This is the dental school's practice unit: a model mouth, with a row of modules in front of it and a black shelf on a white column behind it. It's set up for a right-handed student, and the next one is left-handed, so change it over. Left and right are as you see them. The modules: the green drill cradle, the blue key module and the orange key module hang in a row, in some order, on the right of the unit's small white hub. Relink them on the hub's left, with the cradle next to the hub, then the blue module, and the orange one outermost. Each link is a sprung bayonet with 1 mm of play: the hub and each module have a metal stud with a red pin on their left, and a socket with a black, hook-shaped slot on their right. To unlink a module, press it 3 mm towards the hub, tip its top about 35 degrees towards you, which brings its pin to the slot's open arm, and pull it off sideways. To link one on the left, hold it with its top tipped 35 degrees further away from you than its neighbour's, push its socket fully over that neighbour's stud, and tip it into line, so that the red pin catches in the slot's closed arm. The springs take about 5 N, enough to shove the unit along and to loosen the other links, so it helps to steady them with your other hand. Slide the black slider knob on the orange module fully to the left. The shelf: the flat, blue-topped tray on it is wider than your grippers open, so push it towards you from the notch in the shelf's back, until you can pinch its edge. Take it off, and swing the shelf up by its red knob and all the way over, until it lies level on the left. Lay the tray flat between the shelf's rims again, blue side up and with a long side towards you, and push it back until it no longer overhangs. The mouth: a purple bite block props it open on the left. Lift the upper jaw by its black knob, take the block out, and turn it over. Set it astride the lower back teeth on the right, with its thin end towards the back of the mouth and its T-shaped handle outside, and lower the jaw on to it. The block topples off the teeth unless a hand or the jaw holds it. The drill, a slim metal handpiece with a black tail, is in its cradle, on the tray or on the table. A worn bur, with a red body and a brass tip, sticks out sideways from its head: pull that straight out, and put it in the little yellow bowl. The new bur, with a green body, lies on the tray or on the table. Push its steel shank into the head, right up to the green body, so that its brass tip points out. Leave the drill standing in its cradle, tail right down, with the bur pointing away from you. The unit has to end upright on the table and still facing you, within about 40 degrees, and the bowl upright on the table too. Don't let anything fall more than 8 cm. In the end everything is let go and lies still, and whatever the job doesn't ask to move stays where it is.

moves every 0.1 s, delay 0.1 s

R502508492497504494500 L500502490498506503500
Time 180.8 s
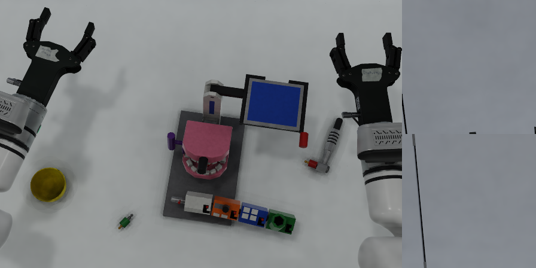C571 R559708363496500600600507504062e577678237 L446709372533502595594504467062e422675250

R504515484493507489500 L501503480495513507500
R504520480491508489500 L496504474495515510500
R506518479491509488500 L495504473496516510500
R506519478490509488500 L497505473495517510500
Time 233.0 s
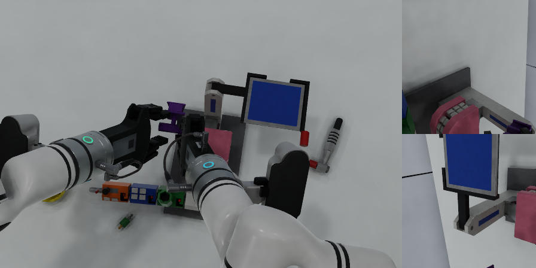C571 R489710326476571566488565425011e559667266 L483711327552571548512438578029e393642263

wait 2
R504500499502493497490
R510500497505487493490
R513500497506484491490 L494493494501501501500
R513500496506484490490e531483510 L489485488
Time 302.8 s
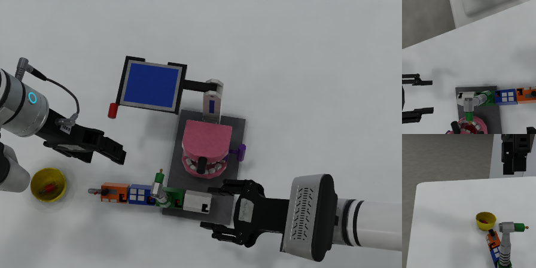C571 R499716298419555521521494598039e597666237 L464699312546589494413546518045e396622274

hold
hold
hold
hold
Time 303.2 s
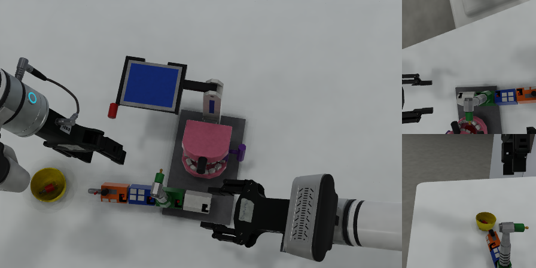C571 R499716298419555521521494598039e597666237 L464699312546589494413546518045e396622274

hold
hold
hold
hold
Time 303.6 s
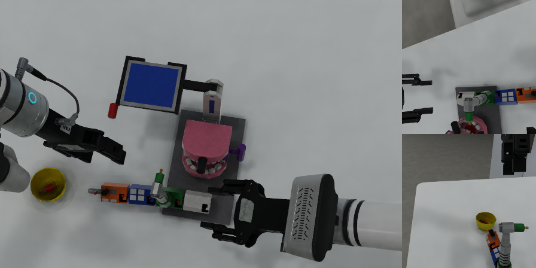C571 R499716298419555521521494598039e597666237 L464699312546589494413546518045e396622274

done
